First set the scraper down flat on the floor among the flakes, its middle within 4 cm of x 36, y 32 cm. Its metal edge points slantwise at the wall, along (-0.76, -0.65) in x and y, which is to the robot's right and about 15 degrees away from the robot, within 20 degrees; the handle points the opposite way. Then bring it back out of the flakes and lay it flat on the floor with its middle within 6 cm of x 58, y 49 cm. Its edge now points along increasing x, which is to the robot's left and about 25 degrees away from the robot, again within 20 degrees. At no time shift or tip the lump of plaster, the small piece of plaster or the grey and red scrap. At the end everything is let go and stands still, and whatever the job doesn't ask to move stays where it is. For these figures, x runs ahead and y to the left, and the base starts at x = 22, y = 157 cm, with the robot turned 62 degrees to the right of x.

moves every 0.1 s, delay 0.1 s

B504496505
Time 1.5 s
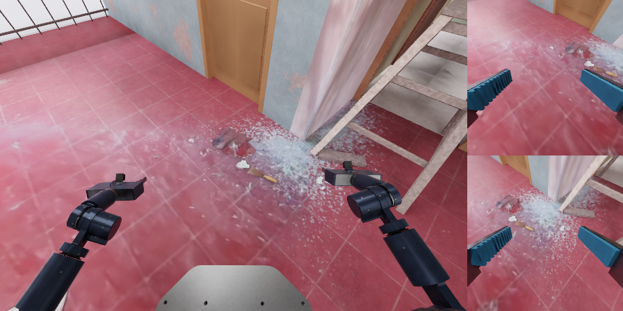C552 R604677372504569572600499496092e607633247 L392682364498564577600499503092e390636235 E500552

R498498501 L500497501 B507493508
R498497502 L500497502 B511490511
R499498501 L500498501 B514488513
R498498501 L500498501 B515487514
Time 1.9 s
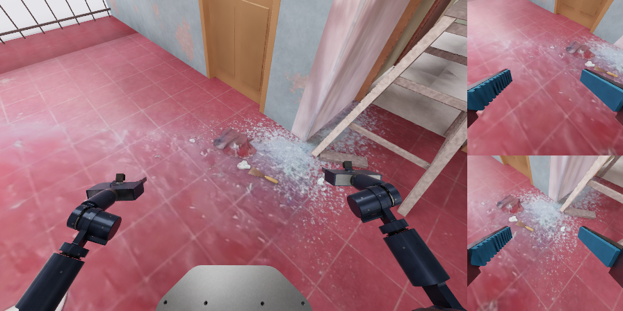C552 R604677372504569572600499496092e607633247 L392682364498564576600499503092e390636235 E500552

R498499501 L500498501 B515486515
B515486515
B515486515
B516486515
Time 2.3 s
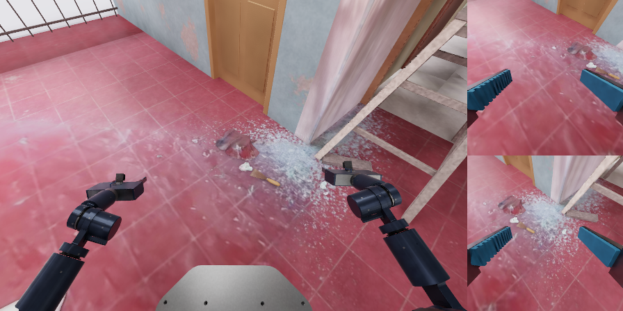C552 R604677372504569572600499496092e607633247 L392682364499564577600499503092e390636235 E500552

B516486514
B516486514
B516486514
B515487515
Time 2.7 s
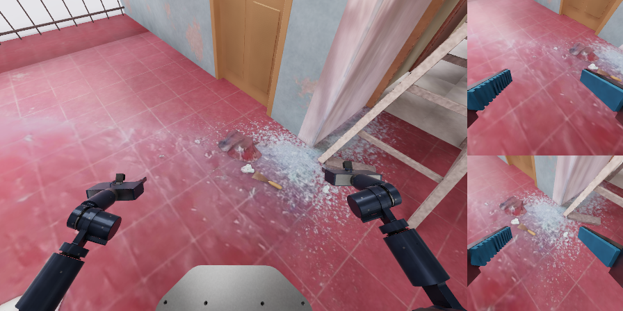C552 R604677372504569572600499496092e607633247 L392682364499564577600499503092e390636235 E500552

B515487515
B515487515
B515486515
B516486514
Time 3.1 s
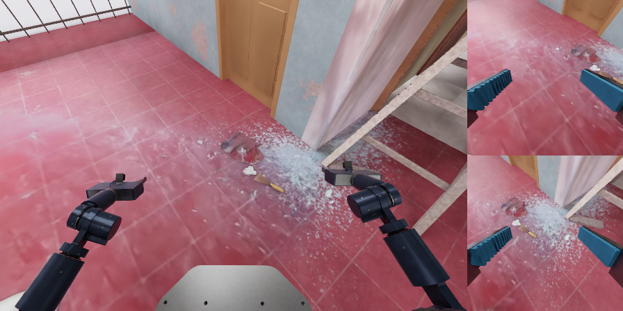C552 R604677372504569572600499496092e607633247 L392682364499564577600499503092e390636235 E500552

B516486514
B516486514
B516486515
B515486515
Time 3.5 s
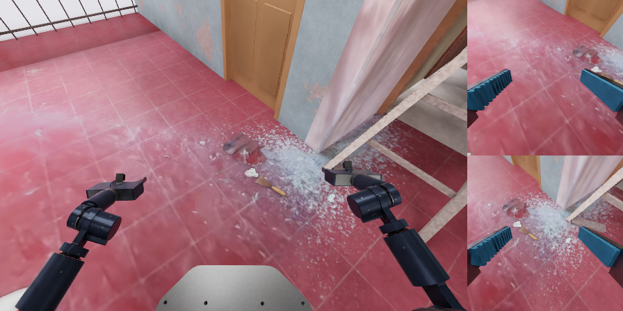C552 R604677372504569572600499496092e607633247 L392682364499564577600499503092e390636235 E500552

B515486515
B515486515
B515487515
B515487515
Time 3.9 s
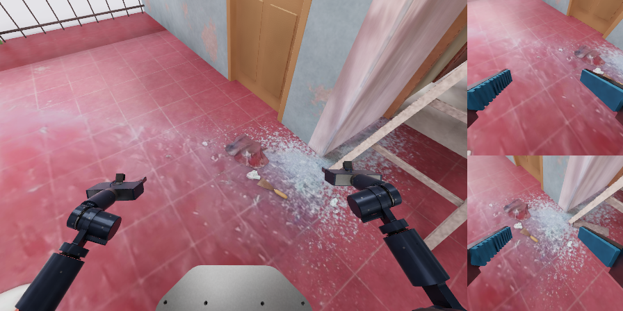C552 R604677372504569572600499496092e607633247 L392682364499564577600499503092e390636235 E500552

B516486514
B516486514
B516486514
B515486515
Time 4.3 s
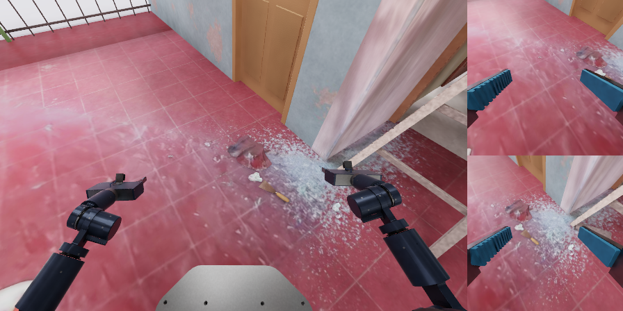C552 R604677372504569572600499496092e607633247 L392682364499564577600499503092e390636235 E500552

B515486515
B515486515
B515486515
B515486514
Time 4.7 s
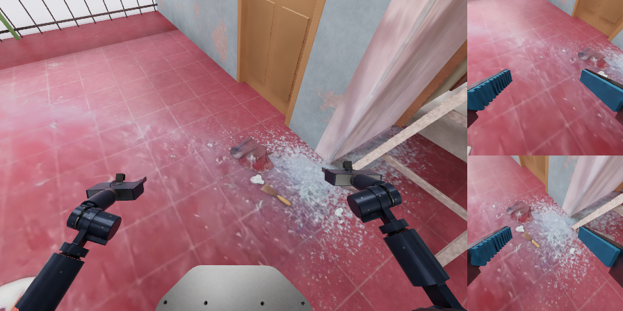C552 R604677372504569572600499496092e607633247 L392682364499564577600499503092e390636235 E500552

B515486514
B515486514
B516486514
B516486515
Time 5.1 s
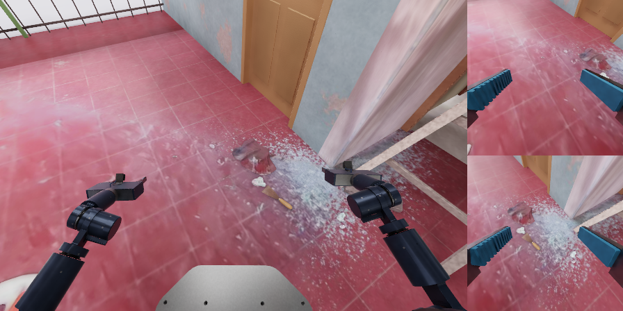C552 R604677372504569572600499496092e607633247 L392682364499564577600499503092e390636235 E500552

B516486515
B515486515
B515486515
B515486515
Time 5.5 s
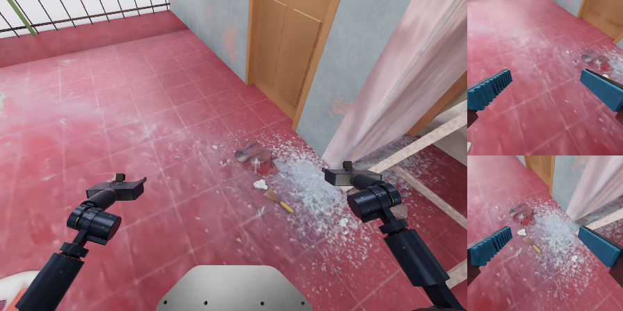C552 R604677372504569572600499496092e607633247 L392682364499564577600499503092e390636235 E500552

B515486514
B515486514
B515486514
B515486515
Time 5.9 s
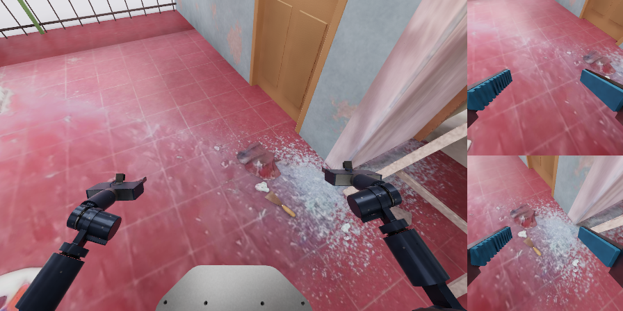C552 R604677372504569572600499496092e607633247 L392682364499564577600499503092e390636235 E500552

B515486515
B516486515
B516486515
B516486514
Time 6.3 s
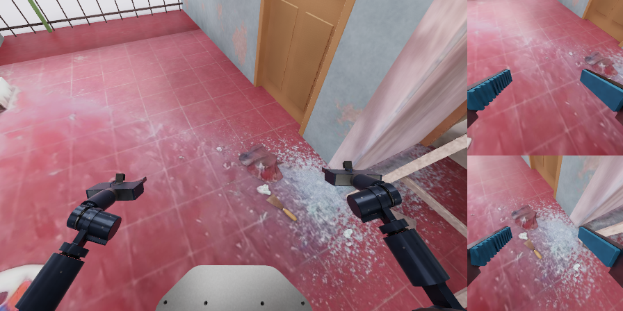C552 R604677372504569572600499496092e607633247 L392682364499564577600499503092e390636235 E500552

B515486514
B515486514
B515486515
B515486515
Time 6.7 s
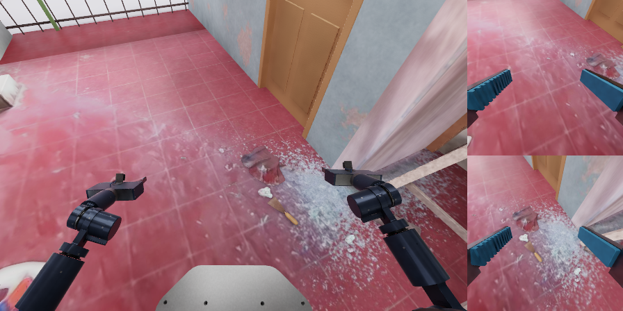C552 R604677372504569572600499496092e607633247 L392682364499564577600499503092e390636235 E500552

B515486515
B515486515
B515486515
B515486515
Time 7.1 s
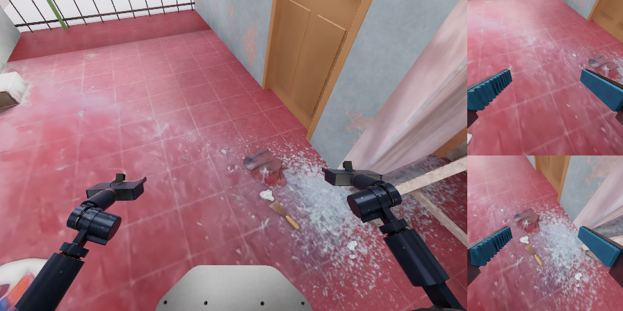C552 R604677372504569572600499496092e607633247 L392682364499564577600499503092e390636235 E500552

B515486514
B515486514
B515486514
B515486515
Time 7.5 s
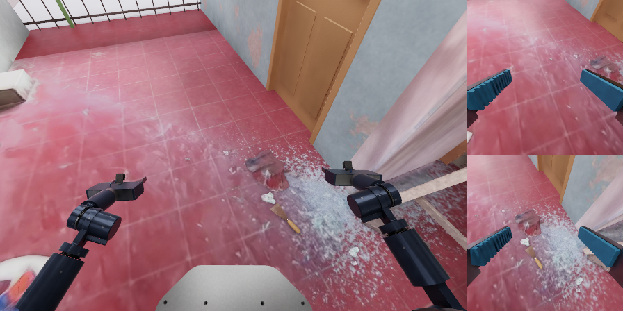C552 R604677372504569572600499496092e607633247 L392682364499564577600499503092e390636235 E500552

B515486515
B515486515
B515486515
B515485514
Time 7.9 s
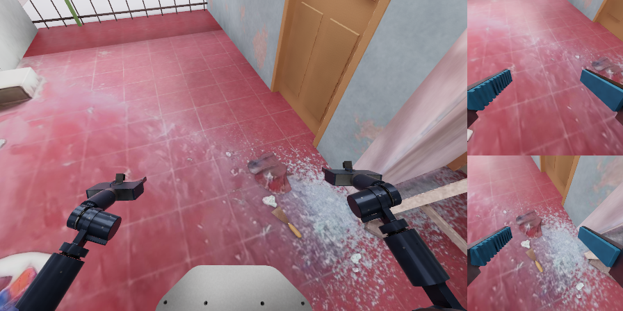C552 R604677372504569572600499496092e607633247 L392682364499564577600499503092e390636235 E500552

B515485514
B515485514
B515486515
B515486515
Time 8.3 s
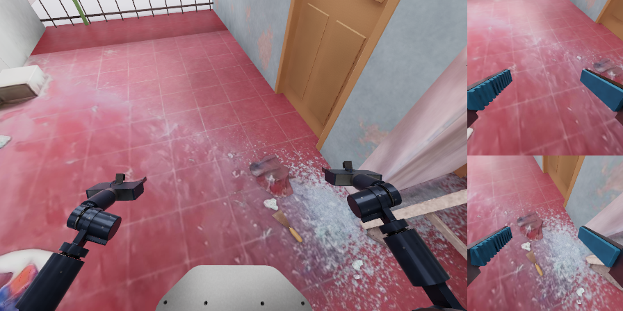C552 R604677372504569572600499496092e607633247 L392682364499564577600499503092e390636235 E500552

B515486515
B515486515
B515486514
B515486514
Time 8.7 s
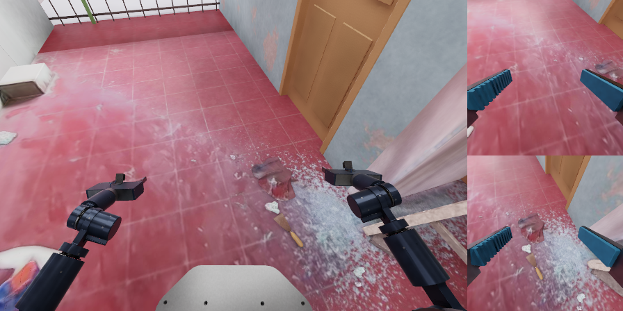C552 R604677372504569572600499496092e607633247 L392682364499564577600499503092e390636235 E500552

B515486514
B515486515
B515485515
B515485515
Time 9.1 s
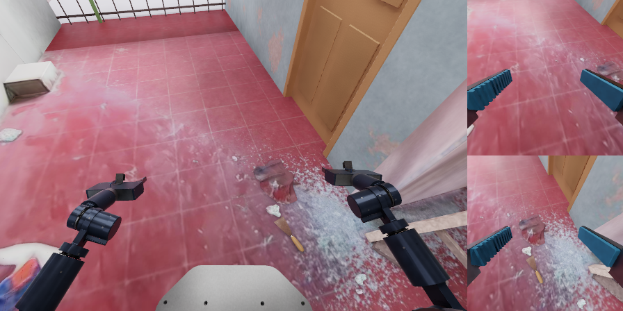C552 R604677372504569572600499496092e607633247 L392682364499564577600499503092e390636235 E500552

B515485515
B515486514
B515486514
B515486514
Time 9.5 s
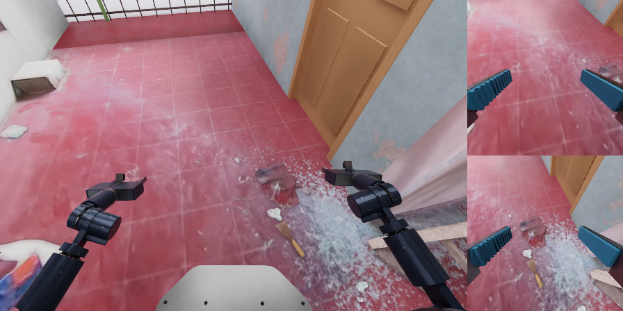C552 R604677372504569572600499496092e607633247 L392682364499564577600499503092e390636235 E500552

B515486515
B515485515
B515485515
B515485515
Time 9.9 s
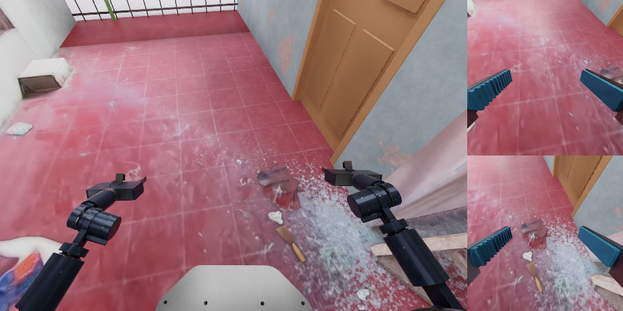C552 R604677372504569572600499496092e607633247 L392682364499564577600499503092e390636235 E500552

B514486515
B514486515
B514486514
B515486514
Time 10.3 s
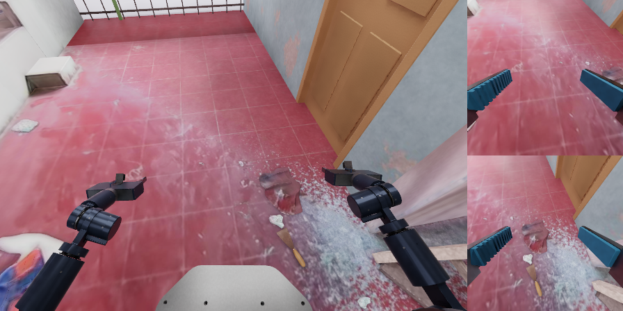C552 R604677372504569572600499496092e607633247 L392682364499564577600499503092e390636235 E500552

B515486514
B515485514
B515485515
B515485515
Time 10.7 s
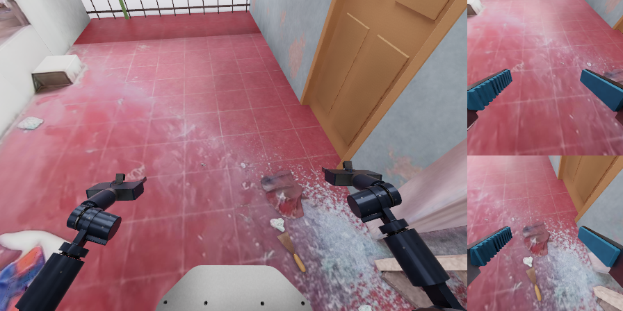C552 R604677372504569572600499496092e607633247 L392682364499564577600499503092e390636235 E500552

B515486515
B515486515
B514486514
B514486514
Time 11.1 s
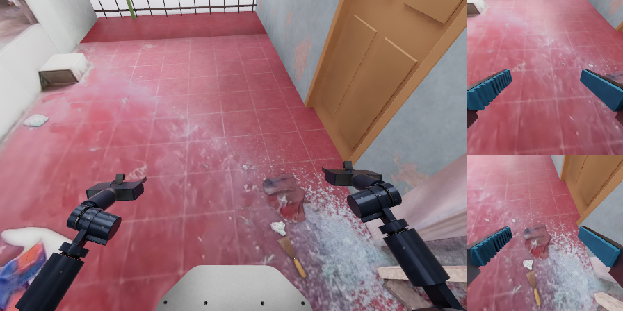C552 R604677372504569572600499496092e607633247 L392682364499564577600499503092e390636235 E500552

B514485514
B515485515
B515485515
B515485515
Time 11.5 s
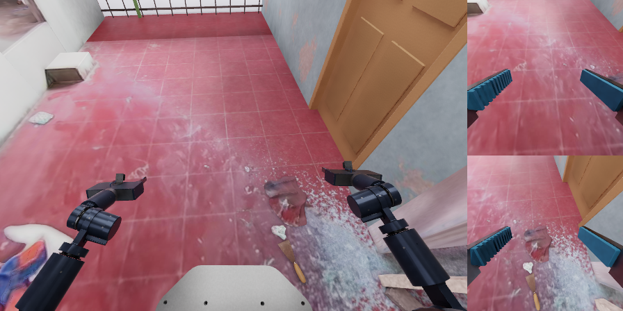C552 R604677372504569572600499496092e607633247 L392682364499564577600499503092e390636235 E500552

B515486515
B514486514
B514486514
B511489511
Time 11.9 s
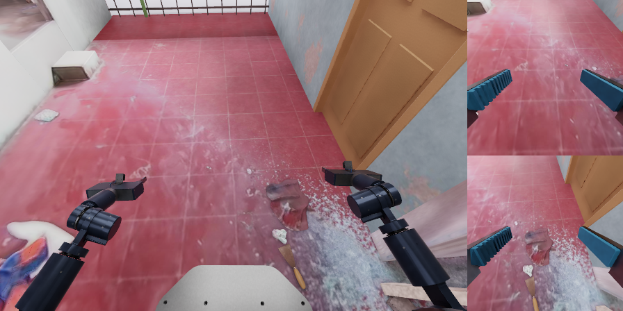C552 R604677372504569572600499496092e607633247 L392682364499564577600499503092e390636235 E500552

B507492507
B504495504
hold
hold
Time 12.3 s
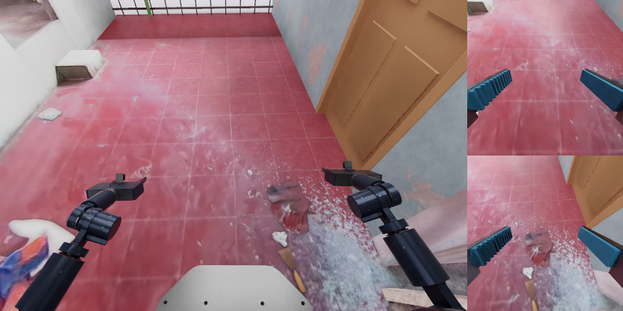C552 R604677372504569572600499496092e607633247 L392682364499564577600499503092e390636235 E500552

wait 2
R500506500e500507500 L500507500e500507500
R500513500e500514500 L500514500e500514500
R500518500e500518500 L500518500e500518500
R500518500e500517500 L500518500e500518500
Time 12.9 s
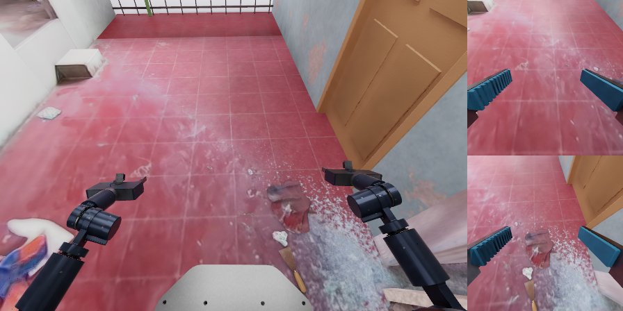C552 R604677372504569572600499496092e607633247 L392682364499564577600499503092e390635235 E500552

R500518500e500517500 L500518500e500517500
R500518500e500517500 L500517500e500517500
R500517500e500518500 L500517500e500518500
R500517500e500518500 L500518500e500518500
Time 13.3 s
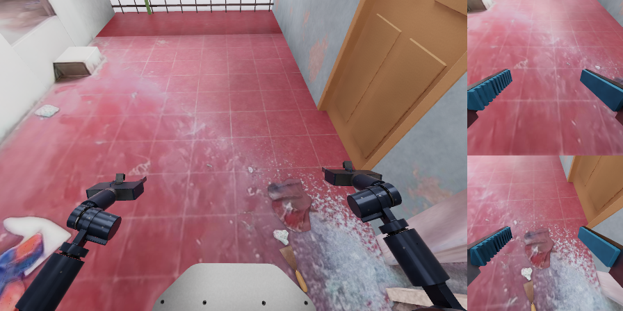C552 R604677372504569572600499496092e607633247 L392682364499564577600499503092e390635235 E500552

R500518500e500518500 L500518500e500518500
R500518500e500518500 L500518500e500518500
R500518500e500518500 L500518500e500518500
R500518500e500517500 L500517500e500517500
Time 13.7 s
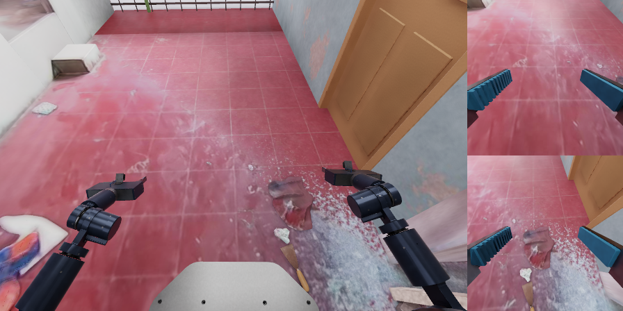C552 R604677372504569572600499496092e607633247 L392682364499564577600499503092e390635235 E500552

R500518500e500517500 L500518500e500517500
R500518500e500518500 L500518500e500518500
R500518500e500518500 L500517500e500518500
R500518500e500518500 L500518500e500518500
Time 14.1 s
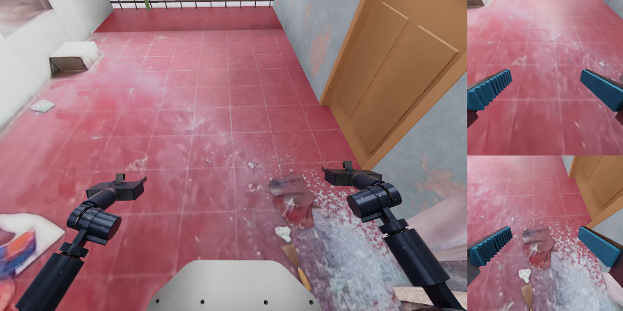C552 R604677372504569572600499496092e607633247 L392682364499564577600499503092e390635235 E500552

R500518500e500518500 L500518500e500517500
R500518500e500517500 L500518500e500517500
R500517500e500518500 L500517500e500517500
R500517499e500518500 L500517500e500518500
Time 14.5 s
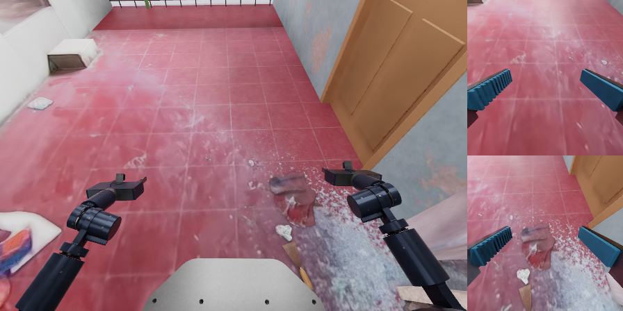C552 R604677372504569572600499496092e607633247 L392682364499564577600499503092e390636235 E500552

R500518500e500518500 L500518500e500518500
R501518500e500518500 L500518500e500518500
R501518500e500518500 L500517500e500518500
R500518500e500517500 L500517500e500517500
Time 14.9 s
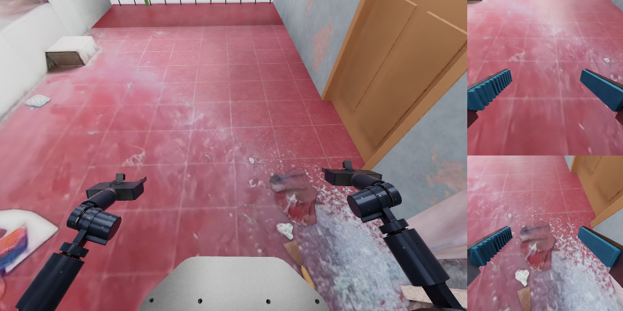C552 R604677372503569573600499496092e607633247 L392682364499564577600499503092e390635235 E500552

R500518500e500517500 L500518500e500517500
R500517500e500518500 L500518500e500518500
R500518500e500518500 L500518500e500518500
R500518500e500518500 L500518500e500518500
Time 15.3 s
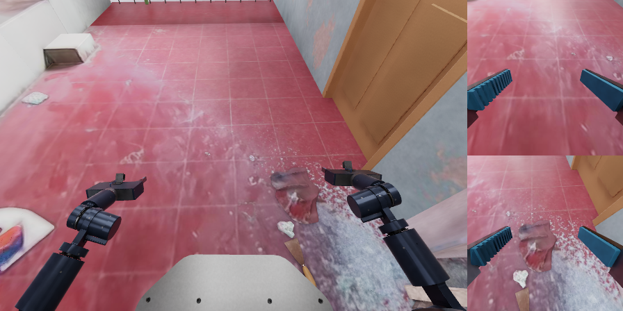C552 R604677372503569572600499496092e607633247 L392682364499564577600499503092e390635235 E500552

R500518500e500517500 L500517500e500518500
R500518500e500517500 L500517500e500517500
R500517500e500517500 L501518500e500517500
R500517500e500518500 L500518500e500518500
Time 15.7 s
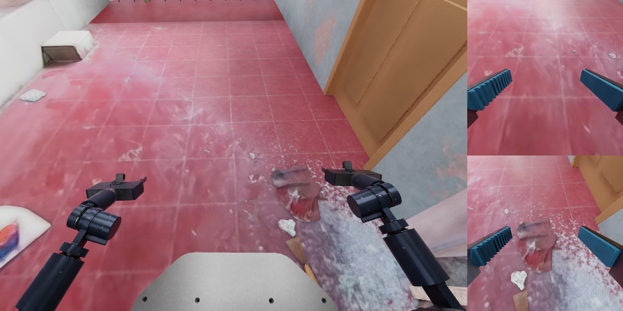C552 R604677372503569572600499496092e607633247 L392682364499564577600499503092e390636235 E500552

R500518500e500518500 L500518500e500518500
R500518500e500518500 L500518500e500518500
R500518500e500518500 L500517500e500518500
R500518499e500518499 L500518500e500518500
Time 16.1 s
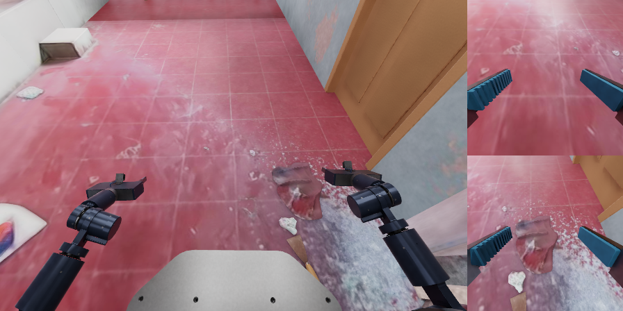C552 R604677372503569572600499496092e607633247 L392682364499564577600499503092e390635235 E500552

R500518500e500517500 L500518500e500517500
R500518500e500517500 L500517500e500517500
R501517500e500518500 L500517500e500518500
R501518500e500518500 L500518500e500518500
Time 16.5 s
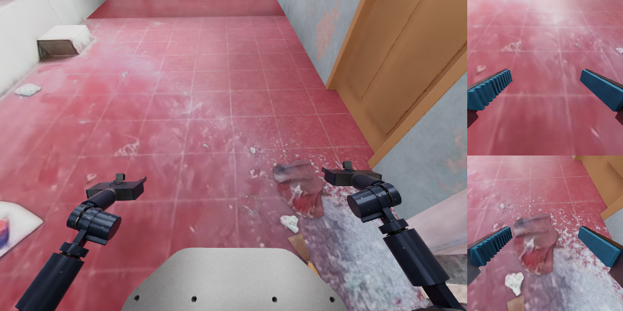C552 R604677372503569572600499496092e607633247 L392682364499564577600499503092e390635235 E500552

R500518500e500518500 L500518500e500518500
R500518500e500518500 L500518500e500518500
R500518500e500517500 L500518500e500518500
R500518500e500517500 L500517500e500517500
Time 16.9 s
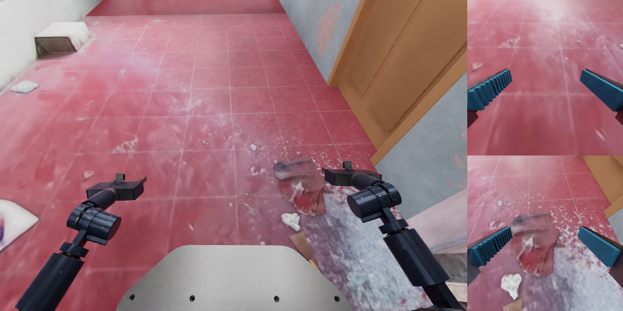C552 R604677372503569572600499496092e607633247 L392682364499564577600499503092e390636235 E500552

R500517500e500517500 L500518500e500517500
R500517500e500518500 L500518500e500518500
R500518500e500518500 L500517500e500518500
R500518500e500518500 L500517500e500518500
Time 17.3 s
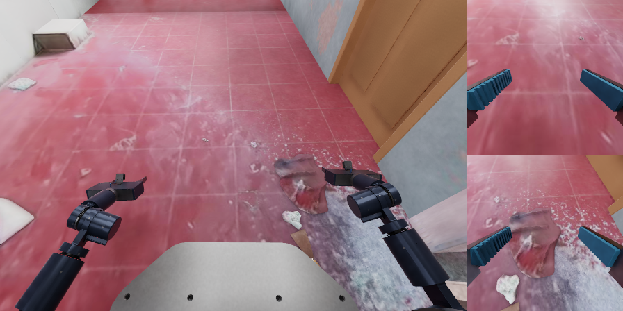C552 R604677372503569572600499496092e607632247 L392682364499564577600499503092e390635235 E500552

R500512500e500512500 L500512500e500512500
R500506500e500506500 L500506500e500506500
R500503499e501503500 L500502500e500503500
R500503500e501504500 L500503500e500504500
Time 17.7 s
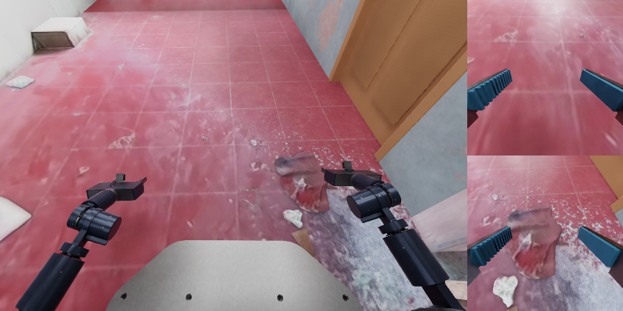C552 R604677372503569572600499496092e607633247 L393682364499564577600499503092e390636235 E500552

R500503500e500505500 L500503500e500505500
R500503500e500506500 L501503500e500506500
R500504500e500505500 L500503500e500505500
R500502500e500504500 L500502500e500504500
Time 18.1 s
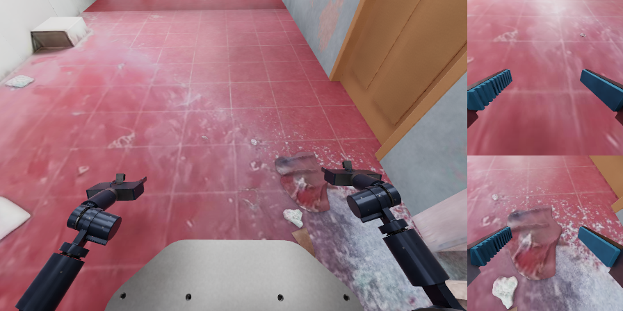C552 R604677372503569573600499496092e607633247 L392682364499564577600499503092e390635235 E500552

R501503500e501505500 L500503500e500505500
R500503500e501506500 L500503500e500506500
R500503500e500504500 L500504500e500504500
R501503500e500503500 L500503500e500503500
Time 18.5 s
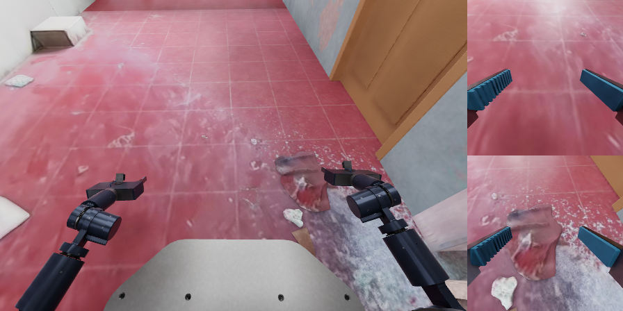C552 R604677372503569573600499496092e607633247 L392682364499564577600499503092e390636235 E500552

R500503500e500504500 L500502500e500504500
R500503500e501505500 L500502500e500505500
R500503500e501506500 L500503500e500506500
R500504500e500505500 L500504500e500505500
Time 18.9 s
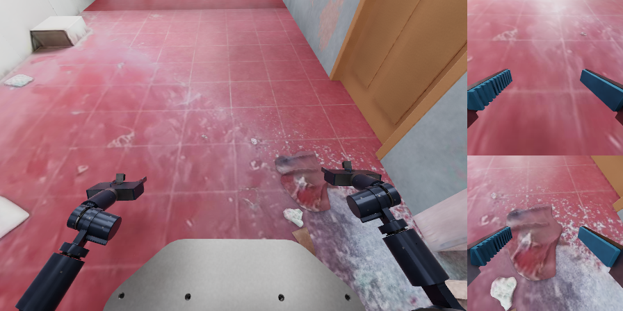C552 R604677372503569573600499496092e607632247 L392682364499564577600499503092e390635235 E500552

R500503500e500504500 L500502500e500504501
Re501504500 Le500504500
Re501503500 Le500504501
Re501504500 Le499504501
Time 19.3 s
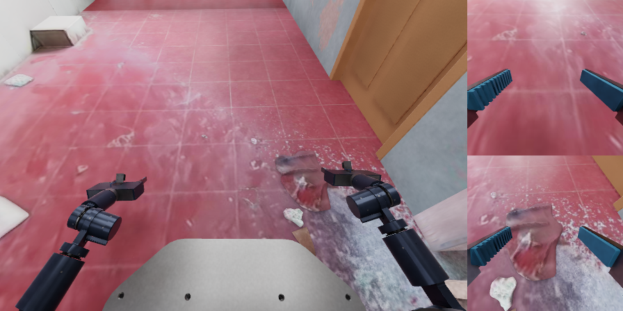C552 R604678372503569572600499496092e607633247 L393682364499564577600499503092e390636235 E500552

Re500504500 Le499504501
Re500504500 Le500504501
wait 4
R500502496499500500460
R499503492498499500460
R496507483496498499472e519498494
R495511476494498499489e524497492
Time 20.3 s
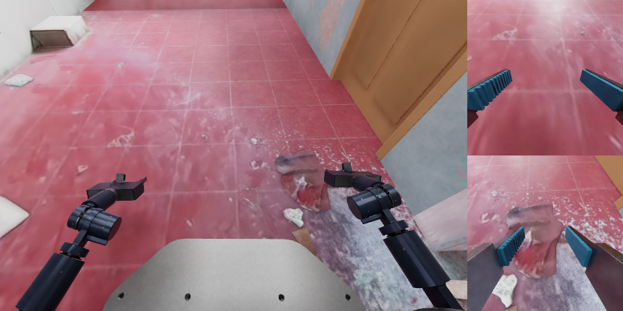C552 R603678371503570572600499497056e607633246 L393682364499564577600499503092e390635235 E500552

R497515468491496498495
R494516463490496498500
R492518457489496499500
R491520453488495499500e526494488
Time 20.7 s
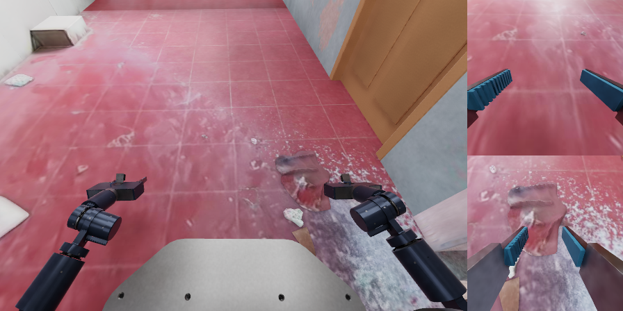C552 R600683358501578563600497502047e614632241 L393682364499564577600499503092e390635235 E500552

R491521449487495498500e530492491
R493522447486494497500
R490523446485494498500
R490522445485494498500e514495492
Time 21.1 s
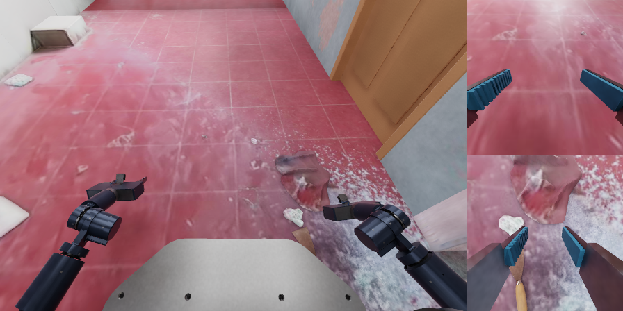C552 R595693333498590544599496512047e623630235 L393682364499564577600499503092e390635235 E500552

R490522446486494498500e517494494
R492522447487494497500
R491520449487495498500
R491519451487495498500e506497497
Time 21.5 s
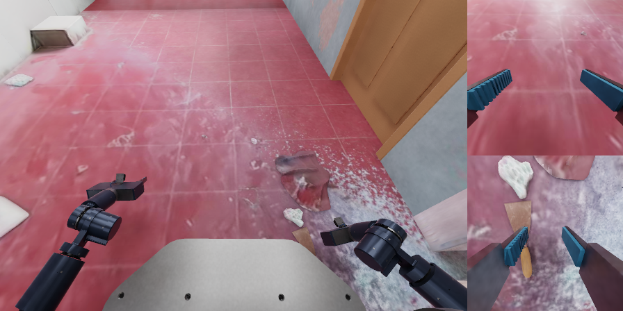C552 R591701312498596526598496520047e627628232 L393682364499564577600499503092e390635235 E500552

R492518456489496498500e508496500
R494516461490496498500
R494513467491496499500
R494511472493497499500
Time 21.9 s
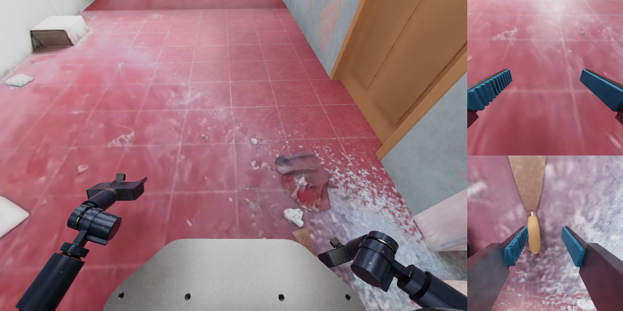C552 R587709291500600507596498528047e628627230 L393682364499564577600499503092e390635235 E500552

R496508481495498499500e505498504
R498505489497499500500e508497507
R501502496
hold
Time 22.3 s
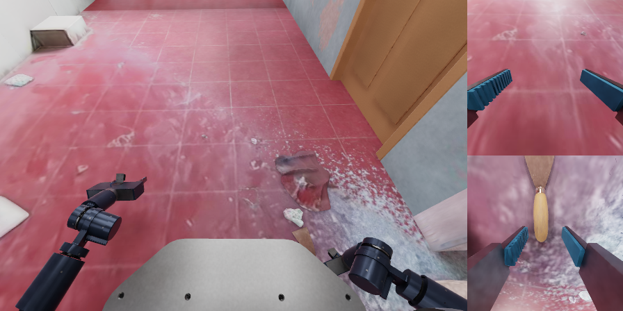C552 R586713283501600500595499531047e629627230 L393682364499564577600499503092e390635235 E500552

hold
hold
R497504500
R495508500
R494513500
